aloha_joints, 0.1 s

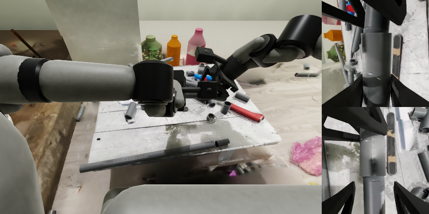R joints -53 68 -47 -130 35 36 -55, 433 -68 120, 0 60 -80, 100 -1 -1, 51. L joints -67 49 -77 -145 19 70 2, 429 10 121, 68 -25 -69, -71 0 -71, 32. Torso joints 0. Base. Camera 64 58 440, 69 0 -72, 0 -100 0
[-1.163, 0.863, -1.349, -2.527, 0.326, 1.214, 0.035, 0.36, -0.932, 1.192, -0.826, -2.274, 0.614, 0.633, -0.952, 0.56, 0.000, 0.000, 0.000, 0.000]

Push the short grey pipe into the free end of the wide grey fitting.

[-1.163, 0.863, -1.349, -2.527, 0.326, 1.214, 0.035, 0.00, -0.935, 1.158, -0.831, -2.275, 0.618, 0.663, -0.932, 0.58, 0.000, 0.000, 0.000, 0.000]
